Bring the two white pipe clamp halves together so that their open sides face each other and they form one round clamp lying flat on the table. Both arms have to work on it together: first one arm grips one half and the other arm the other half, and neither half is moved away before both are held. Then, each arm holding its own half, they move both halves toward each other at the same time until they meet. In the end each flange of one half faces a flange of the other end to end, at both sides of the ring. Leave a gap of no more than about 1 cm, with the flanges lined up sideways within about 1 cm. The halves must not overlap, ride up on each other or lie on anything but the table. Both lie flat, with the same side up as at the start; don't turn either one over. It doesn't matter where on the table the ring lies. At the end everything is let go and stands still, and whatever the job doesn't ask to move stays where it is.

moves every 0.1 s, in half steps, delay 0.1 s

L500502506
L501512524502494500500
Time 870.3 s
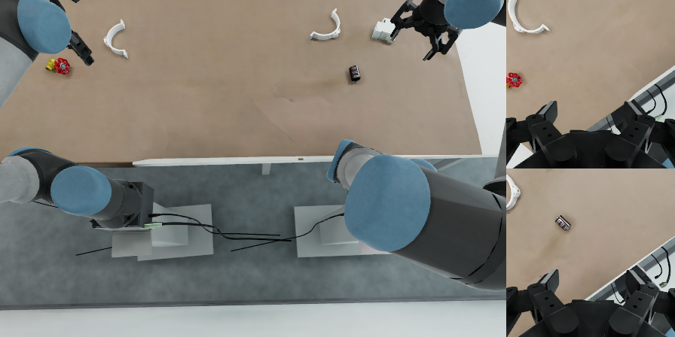C575 R595663372497600497578500437085 L390662365499600497579498439085

L502526550506486500500
L500540576508478500500
L497556596510472500500
L491570613512466499500
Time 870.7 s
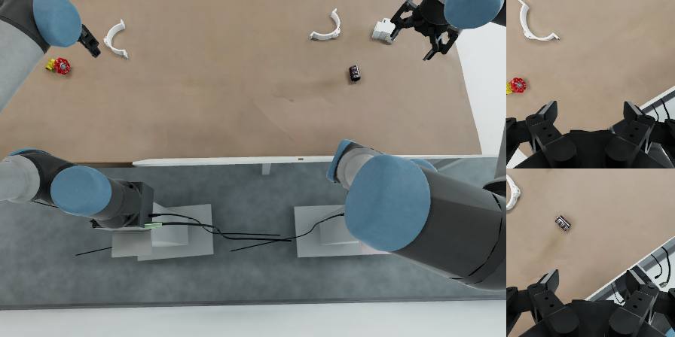C575 R595663372497600497578500437085 L390666376500600501584501446085

L484584621514462499500
L474594623514458497500
L466604620514458497500
L457612614516456497500
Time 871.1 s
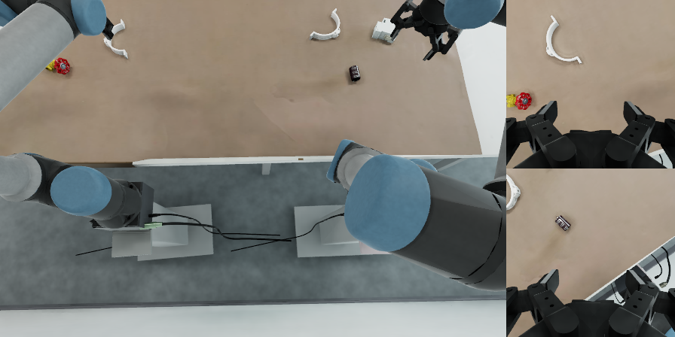C575 R595663372497600497578500437085 L387681398500599511595503469085

L449616605516456497500
L444618591514456497500
L441614575514460497500
L443606561512464497500
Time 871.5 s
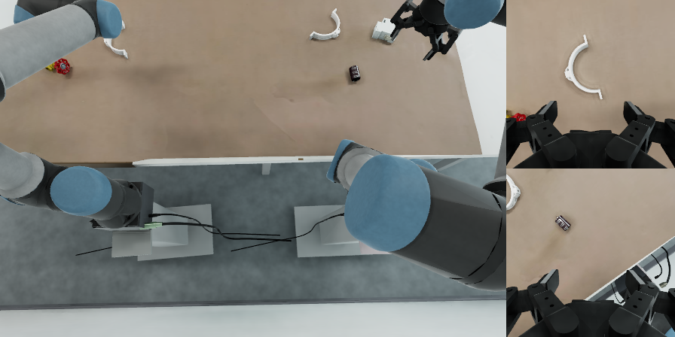C575 R595663372497600497578500437085 L379701418498598521600503496085

L446594545512468497500
L453580532508474496500
L463562520506480498500
L476540509504488498500
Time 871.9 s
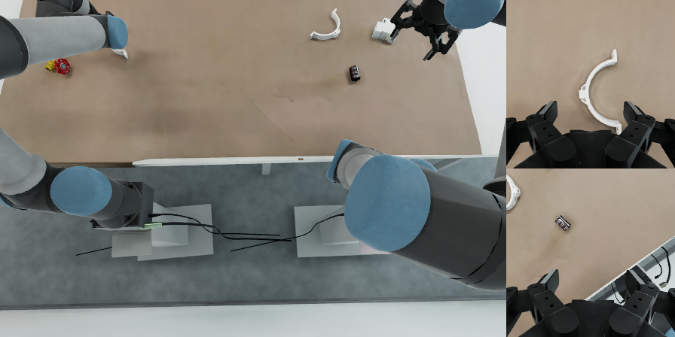C575 R595663372497600497578500437085 L369717427495596528599501515085

L490520500502494500500
L496508496
L498506496
L498506496
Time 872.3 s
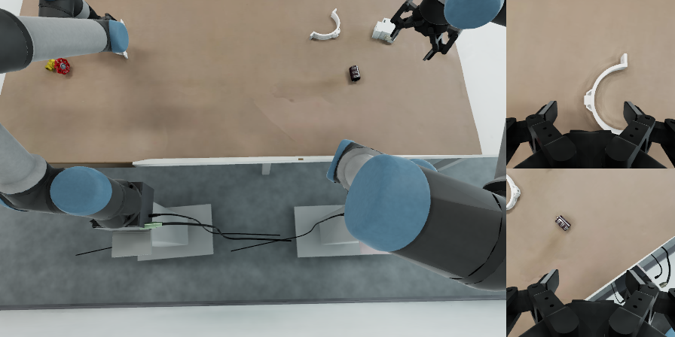C575 R595663372497600497578500437085 L367720428494595529598500519085

L500506496
L500504496
L500504498
hold
R500502506
R499504526498500502500
R499510558496500504500
R498518588494500506500
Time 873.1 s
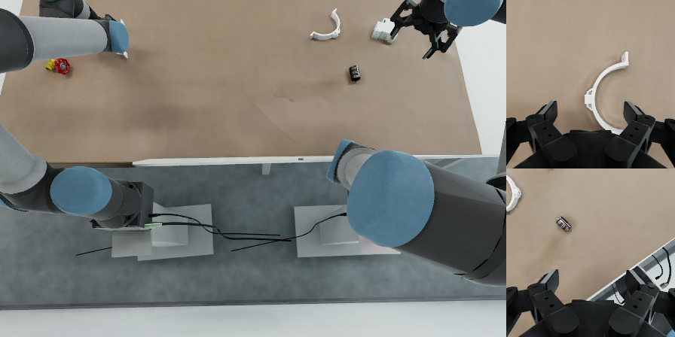C575 R595663375497600496578500437085 L367720427494596529598500519085

R495532614494500508500
R488550633492502510500
R479570649490502510500
R469590656488502511500
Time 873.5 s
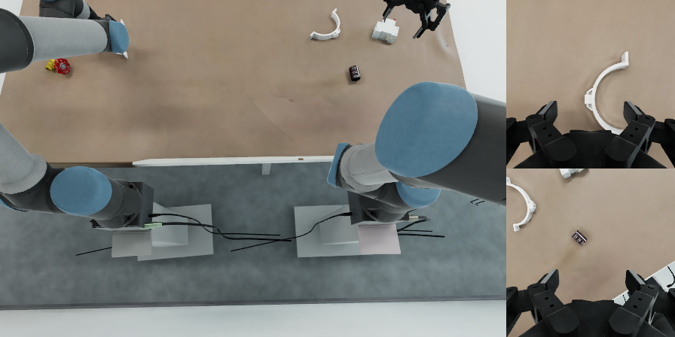C575 R594670396491599492577502436085 L367720427494596529598500519085

R461610656488500509500
R453626648488502509500
R446638635488502509500
R443642617488502509500
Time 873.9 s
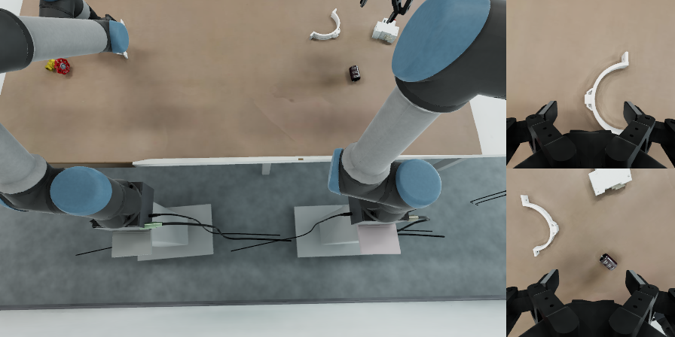C575 R587690424486598485576501435085 L367720427494596529598500519085

R444638597490500506500
R449624574492500504500
R458598552494500504500
R473564529
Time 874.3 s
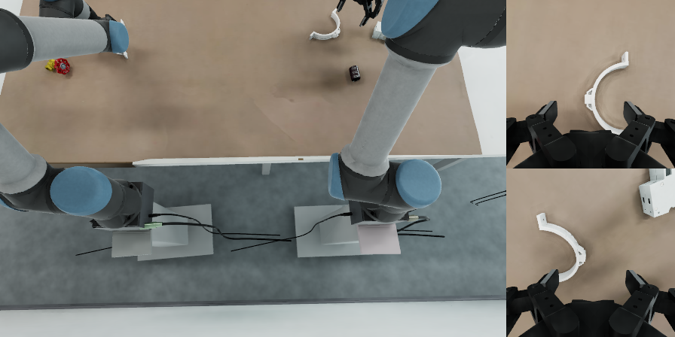C575 R577714440482596479576500435085 L367720427494596529598500519085

R487528513
R494508504
hold
hold
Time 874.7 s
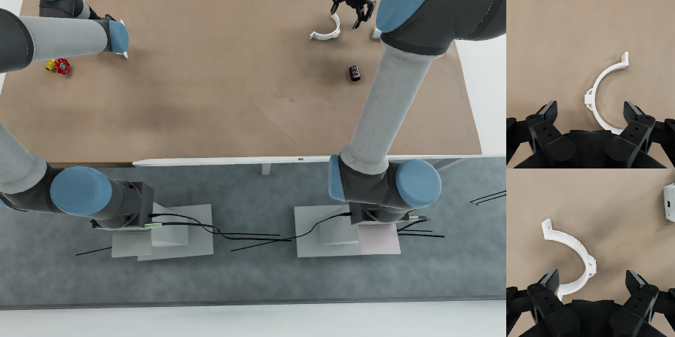C575 R575720443481596478576501435085 L367720427494596529598500519085

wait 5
R498506498498500500460 L500506500500500500460
R496512494498500500460 L498512502500500500460
R496512496498500500460 L498510502500500500460
R496512496500498500470 L498510502500500500469
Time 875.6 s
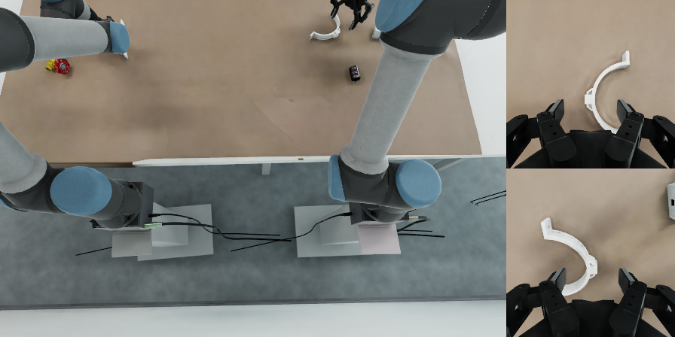C575 R574721443481596478576500435060 L367722427494596529598500519060

R496512496500498500486 L500508502500500500486
R496512494500498500495 L500510504500500500493
R496512494 L498510504
R496512494 L498510504
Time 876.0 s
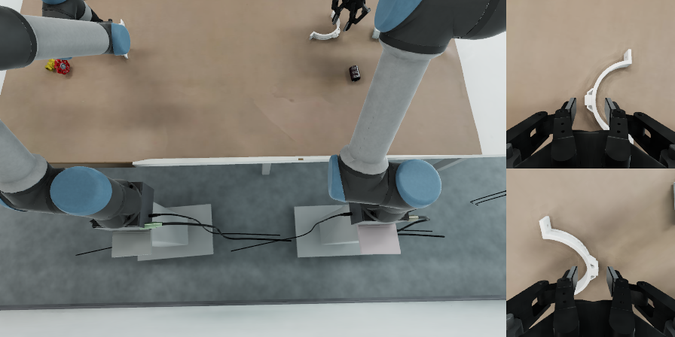C575 R573723442481596478576500436038 L367723428494596528598500519038

R496512494 L498508504
R498512496 L500506504
R498512496 L500506504
R498510496 L500506504
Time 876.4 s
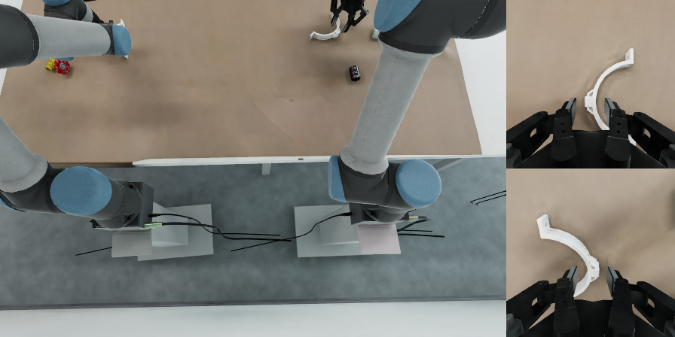C575 R573725442481596478577500436038 L367725428494596528598500519038

R498508496 L500506504
R498508496 L500504504
R500510496 L500504504
R498508494 L500504504
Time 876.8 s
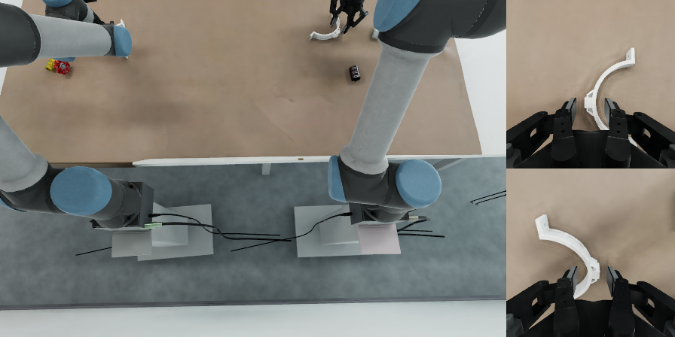C575 R572725442481596478577500436038 L367726428494596528598500519038

R500506496 L500502504
R500506496 L498502504
R500506498 L498502504
R500508496 L498504506
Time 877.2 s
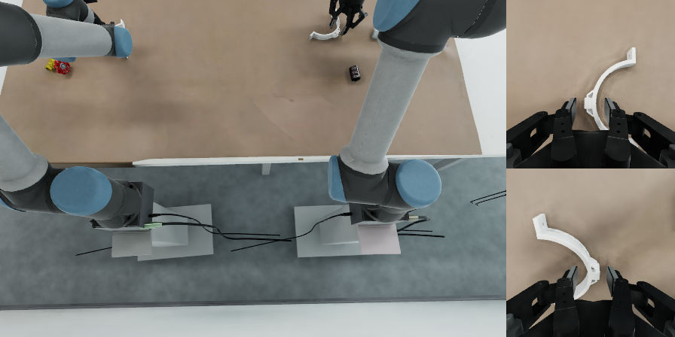C575 R572726442481596477577500436038 L367727428494596528598500519038

R500508496 L500502506
R500508496 L500502506
R500506498 L500502504
R498508496 L500504504
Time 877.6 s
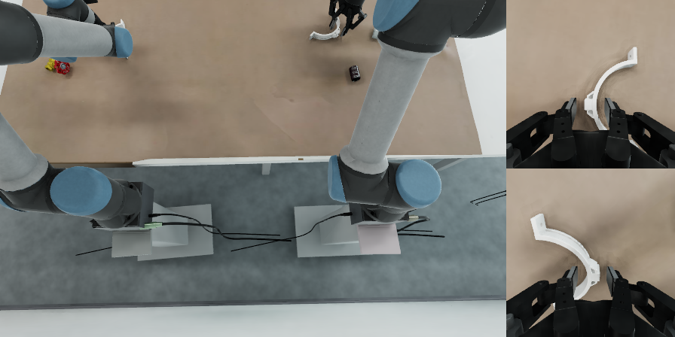C575 R572727441481596478577500436038 L367728429494596528598500519038

R498506496 L500502504
R500506496 L500502504
hold
hold
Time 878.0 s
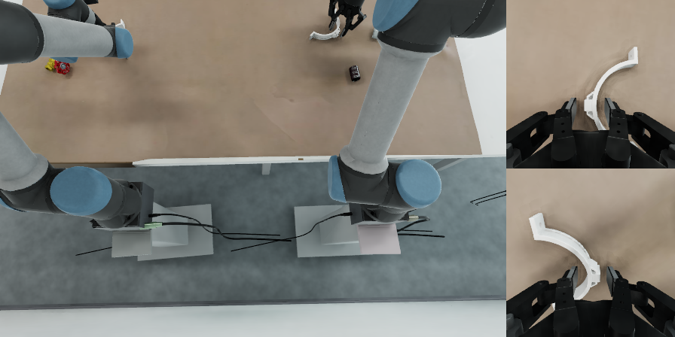C575 R572728441481596478577500436038 L367729429494596528598500519038

L500498504
L500498504
hold
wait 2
R500500500500500500462 L500498500500500500463
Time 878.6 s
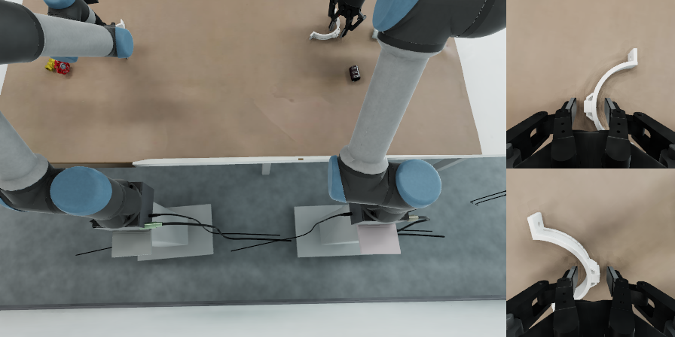C575 R572728441481596477577500436038 L367728429494596529598500519038

R500500500500500500462 L500498500500500500463
R500500500500500500463 L500500500500500500463
R500500500500500500479 L500498500500500500479
R500500500500500500483 L500498500500500500484
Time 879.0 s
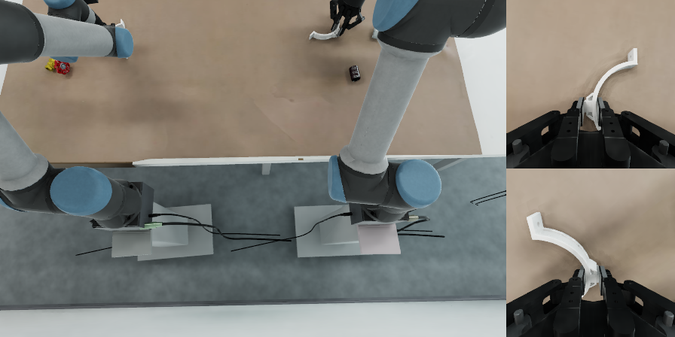C575 R572728441481596477577500436017 L367728429494596529598500519017

R500500500500500500483 L500498500500500500484
R500500500500500500483 L500500500500500500484
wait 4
R500492500 L500492500
R500486500 L500484500
R500476502 L500476500
R500468502 L500472500
R500474504 L500478500
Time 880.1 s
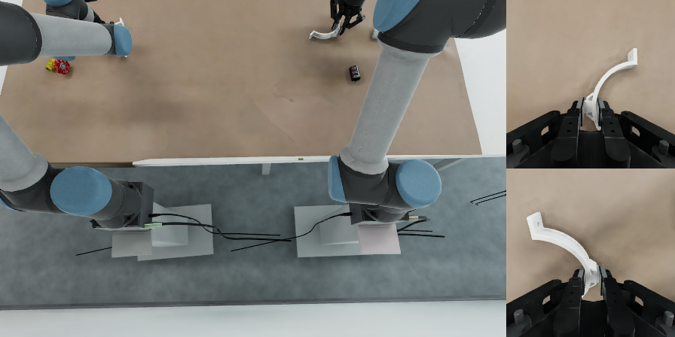C575 R572726440481595477577500436017 L367725429494596528598500519017

R500484502 L500488502
R500492504 L500496502
R500492502
R500492504
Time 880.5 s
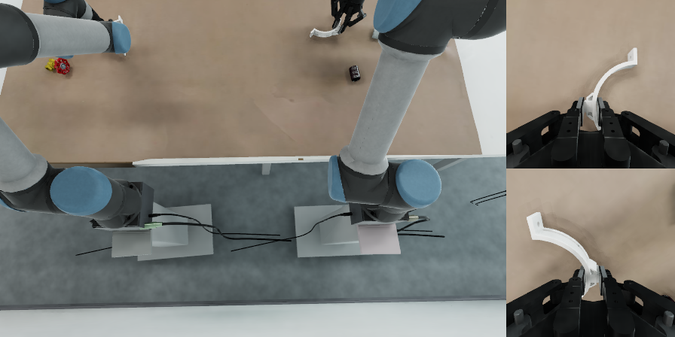C575 R572725440481595477577500436017 L367724429494596528598500519017

R500494502
R500496502
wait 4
R490498500 L510500502
R478498499 L522500501
R468500498 L532500500
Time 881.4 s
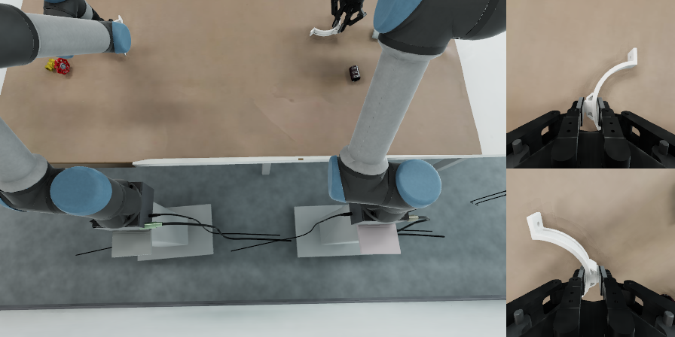C575 R571724441481596477577500436017 L368724429494596529598500519017

R466500498 L532500500
R466500500 L532502500
R468500500500498500490 L532502500
R468502498 L534502500
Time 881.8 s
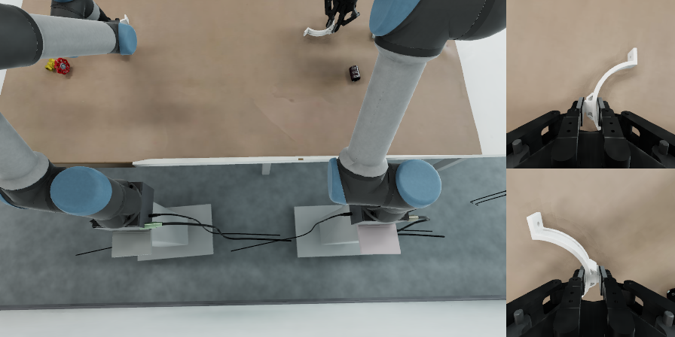C575 R565723441481596477577500436017 L373724430494596529598500519017

R468504498500496500490 L534502500
R466504498500494500490 L532502499
R466504498500492500490 L532502499
R466506498498492500490 L532502499500502500490
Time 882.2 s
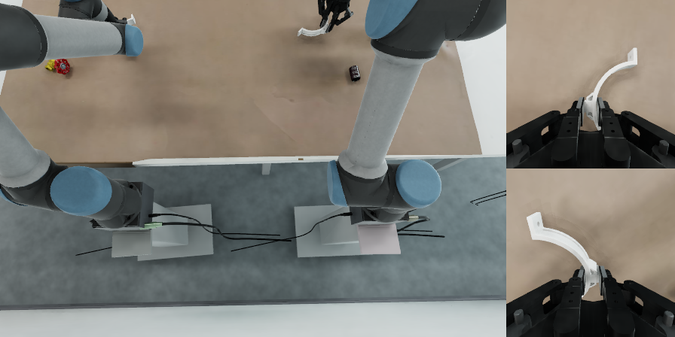C575 R559723440482596477579500438017 L380724430494596529598500519017

R466506498498492500490 L534502498
R466506498498492500490 L532502499
R468506496500490500490 L532502500500502500490
R468506496500490500490 L532502500
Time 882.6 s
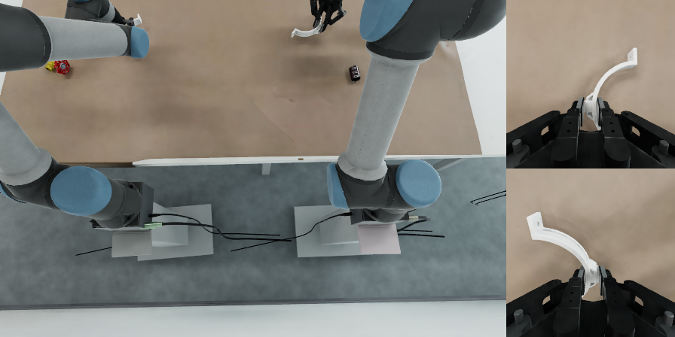C575 R554723440483596476581500442017 L385724430495596529598500519017

R468506496500488500490 L534502500500504500490
R468506498498488500490 L534502500
R468508498498488500490 L534502500500504502490
R468508498498486498490 L532502500
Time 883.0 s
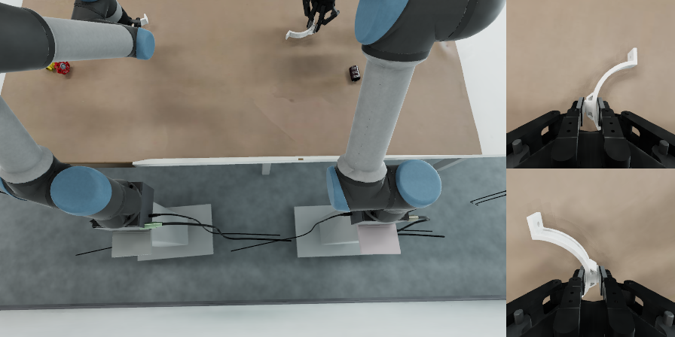C575 R549723440484596475585501448017 L390724431496596529599499517017

R468506496500486498490 L532502500
R468506498500486500490 L532502500498504500490
R468506496500486500490 L534502500
R466506498498484500490 L534502500
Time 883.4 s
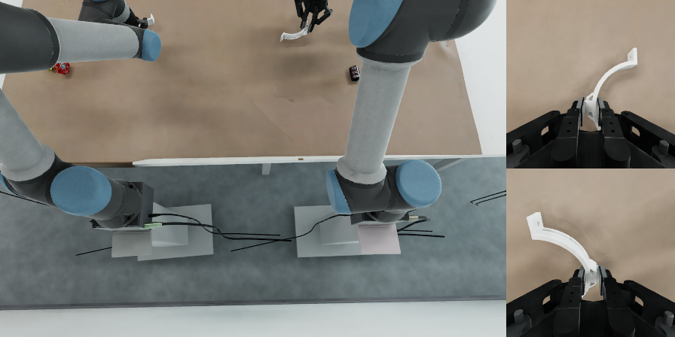C575 R542723439487596474590501456017 L396723431496596529599500515017

R466506496498484500490 L534504500500502500490
R468506498498484500490 L534504500
R468506496500484500490 L534504502500504500490
R468506498500484498490 L532506502
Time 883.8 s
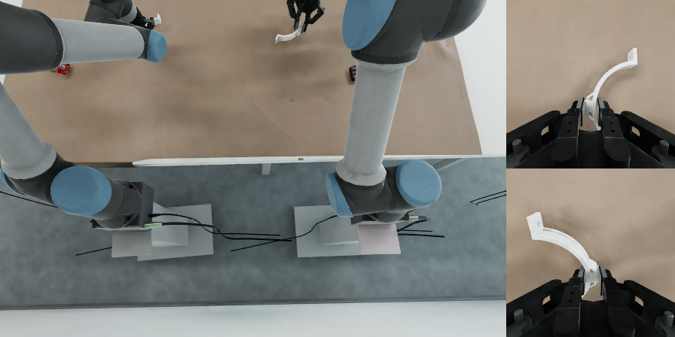C575 R537723439489596473594500465017 L402723431496596529599500514017

R468508496500486500490 L532506500500504502490
R468508498498486500490 L532508500
R468508496498484500490 L534506500498504500490
R466506498498484498490 L532508500
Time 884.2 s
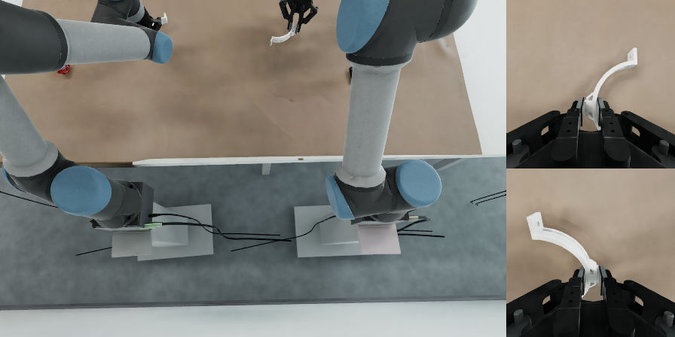C575 R532723439491596472596500472017 L407723432496595530599500512017

R468506496500484500490 L534508498498504500490
R468506498500484500490 L534508498
R468506496500484500490 L534506500500504502490
R468508498498486498490 L532508500
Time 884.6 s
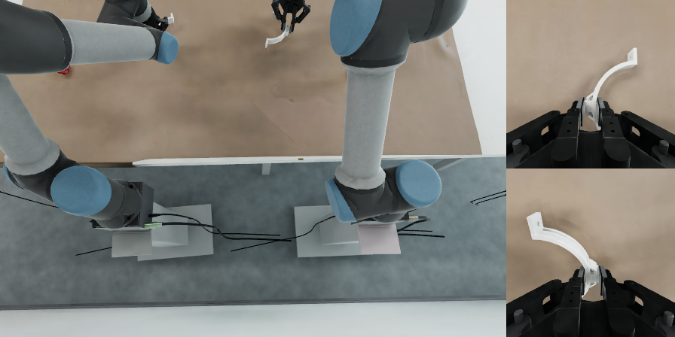C575 R526723439494596472598501482017 L413723432497595530599499511017

R468508496498486500490 L532508500498504502490
R468508498498486500490 L532508500
R468506496500486500490 L532508500
R468506496500488498490 L532510500500502500490
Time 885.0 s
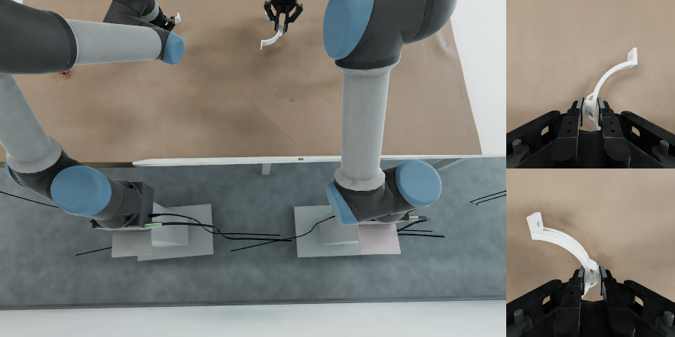C575 R521723438497596471600500491017 L418723432497596529600500509017

R468506496500488500490 L534508500
R468508496498488500490 L534508500500504500490
R468508496498488500490 L534508498
R468508496498490498490 L532510499
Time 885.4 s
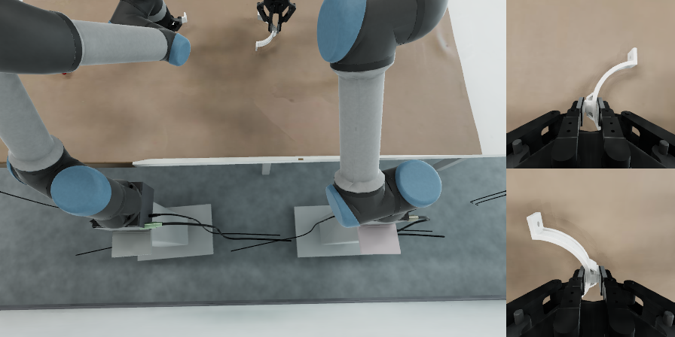C575 R514723438499596471600500499017 L425723433498595530600499507017

R468508498500492498490 L532510500
R468510498500492500490 L532510500498502502490
R468510496498492500490 L532510500
R468510496498494500490 L534512498
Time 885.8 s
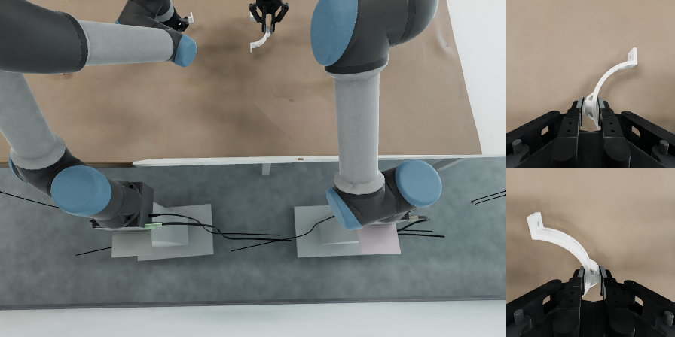C575 R509723438501596471600500503017 L430723433498595530600500507017

R466512496498494500490 L532514500
R468514496 L532514500
R468514496 L532514500
R468514496 L532514499
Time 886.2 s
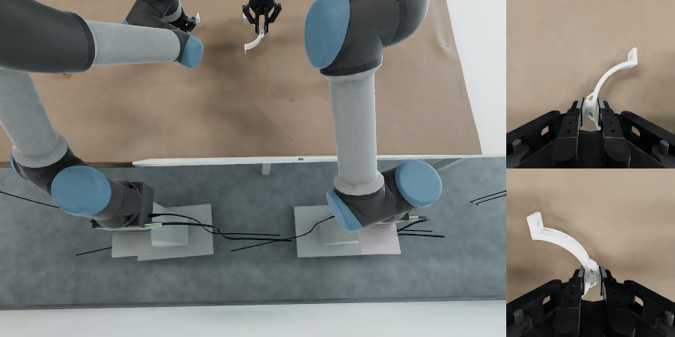C575 R504724437501596471600501506017 L435724433498595530600500507017

R466514496 L532516499
R466514496 L532516499
R468514496 L532516500
R480512497 L520514499
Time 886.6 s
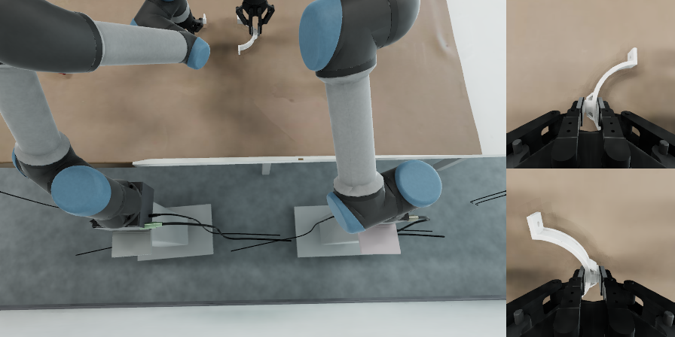C575 R498725437501596471600501506017 L441725434498595530600500507017

R482512497 L518512499
R480510497 L518512497
R478512495 L522514499
R480510495 L520514499
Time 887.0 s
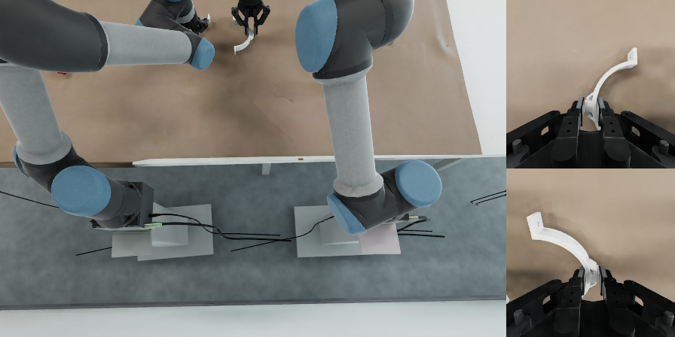C575 R495726437501596471600501506017 L444726434498595530600500507017

R482510497 L518512499
R480510497 L518512497
R484510497 L516512497
R484510495 L516512497
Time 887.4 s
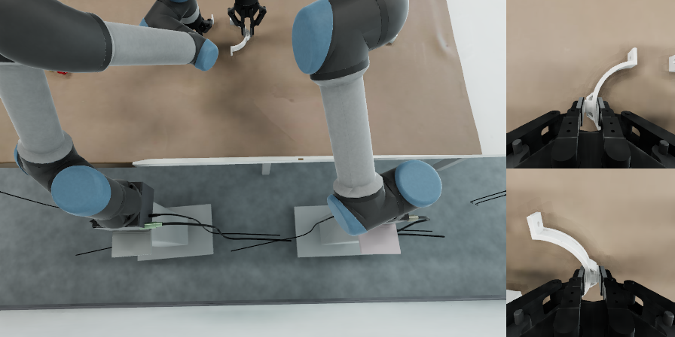C575 R492726437501596471600501506017 L447726434498595530600500507017

R486510497 L514510499
R486510497 L512510499
R488510497 L510510498
R490508496 L510510498
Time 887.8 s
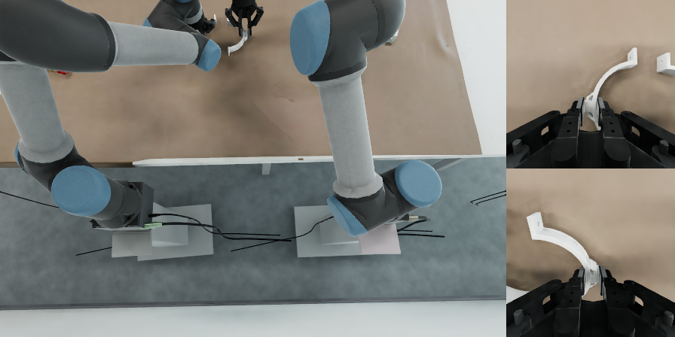C575 R490727437501596471600501506017 L449727434498595530600500507017

R490508496 L510510498
R492508496 L508510498
R490508496 L508510498
R492508496 L508510498
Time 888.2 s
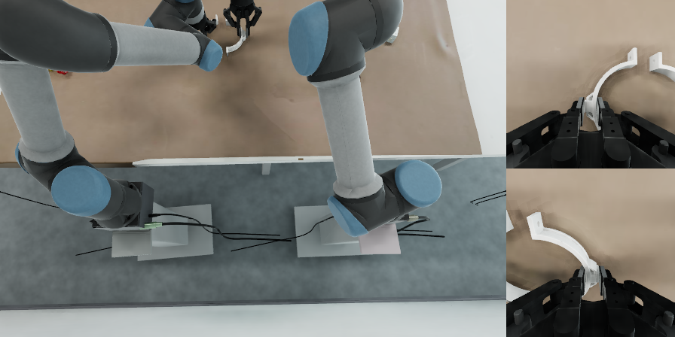C575 R488727437501596471600501506017 L451727434498595530600500507017

R492508496 L508510498
R492510496 L508510498
R492508496 L508510498
R492508496 L508510498
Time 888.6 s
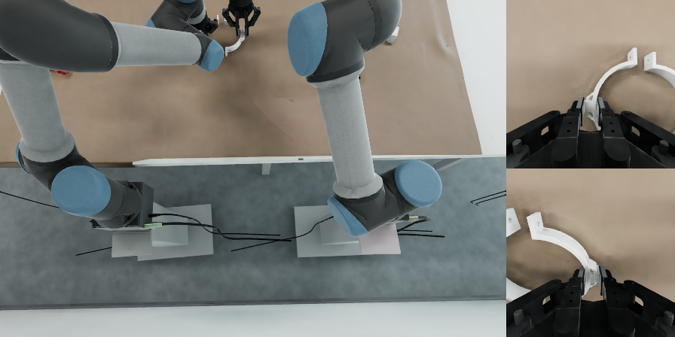C575 R487727437501596471600501506017 L452727434498595530600500507017

R492508496 L506510498
R492508496 L506510498
R492508496 L506510498
R492508496 L508508498
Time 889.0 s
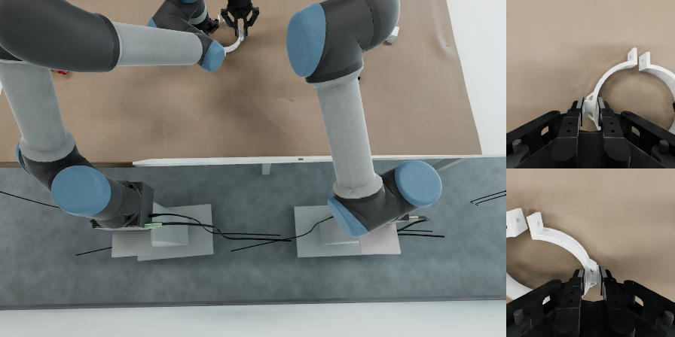C575 R486727437501596471600501506017 L453727434498595530600500507017

R492508496 L508508498
R494508496 L506510498
R496508496 L504510498
R496508496 L502510498
